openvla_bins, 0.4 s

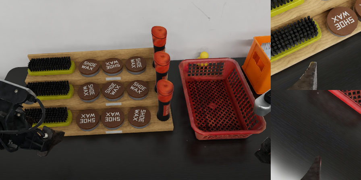R 277 105 450, -9 45 89, 81 -48 33, 82. L -203 86 503, 31 10 95, 90 30 -33, 82. Camera 569, -4 -66 -75

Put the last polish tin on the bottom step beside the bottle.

128 128 128 128 128 128 210 114 130 119 129 126 124 210
